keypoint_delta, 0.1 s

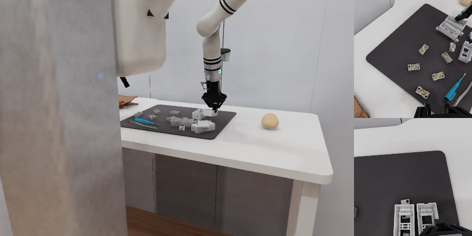R 144 245 951, 14 94 31, 91 0 -42, 2. L -203 156 1029, 43 90 3, 22 -7 -97, 27. Camera 295, 0 28 96, 100 0 0

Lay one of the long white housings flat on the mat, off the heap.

R501495501505499499497499503 L502493501497503503489502510
